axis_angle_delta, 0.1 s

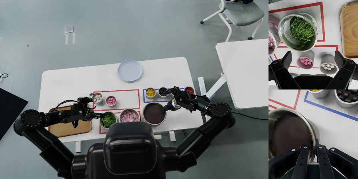R 327 -251 118, 7 35 -93, 33 -89 -31, 13. L 301 190 168, 18 -20 -96, 16 97 -17, 87. Camera -36 -47 1313, 40 -1 -91, -7 -100 -2

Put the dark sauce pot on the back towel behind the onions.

right position: 0.4 0.3 0.5; rotation: 0.75 -0.64 -0.17 1.0; gripper: 0.0
left position: 0.0 0.0 0.0; rotation: 0.74 -0.44 -0.51 0.1; gripper: 8.8
